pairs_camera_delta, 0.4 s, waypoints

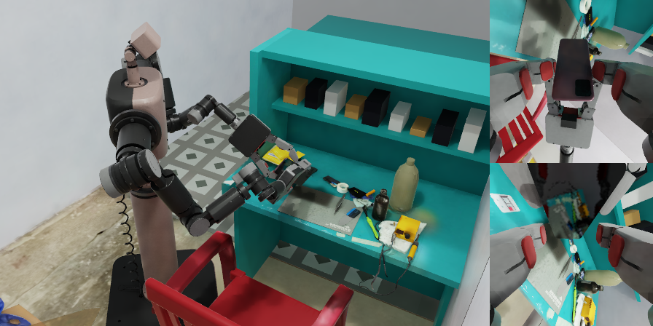R 212 49 1925, 35 -13 93, 58 -75 -32, 106. L 175 25 1926, 75 66 1, 63 -72 -29, 64. Camera 1294, 0 -83 -56

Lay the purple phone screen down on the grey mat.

R: position x=-10 y=-1 z=-37 rotation rx=-0.1 ry=-0.3 rz=+0.2 | L: grip=-49
